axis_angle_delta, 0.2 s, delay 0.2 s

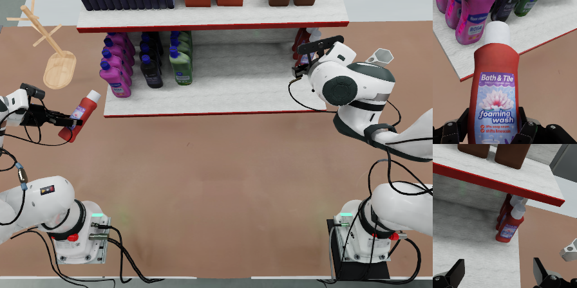R 486 -318 320, 75 -17 -64, 5 -95 32, 89. L 341 540 179, 24 -59 -77, -50 -76 43, 63. Camera -94 15 1044, 36 0 -93, 0 -100 0

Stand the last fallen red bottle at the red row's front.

right position: -3.5 4.4 4.3; rotation: -0.54 0.35 0.76 21.5
left position: 1.3 -7.4 4.5; rotation: -0.71 -0.34 -0.61 10.1; gripper: 2.3
